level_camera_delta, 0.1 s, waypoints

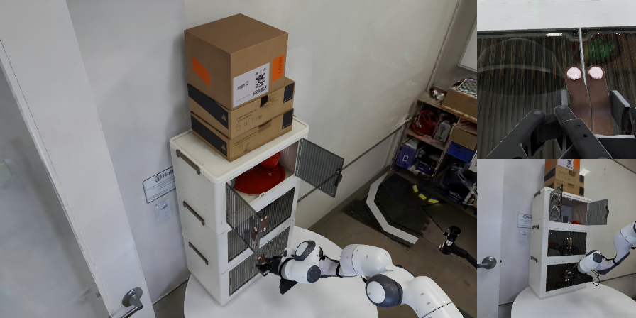R 112 1517 1041, -56 59 58, -75 -5 -66, 46. Camera 1664, 0 64 77, 100 0 0

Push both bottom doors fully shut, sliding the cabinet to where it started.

R488488527504503502463
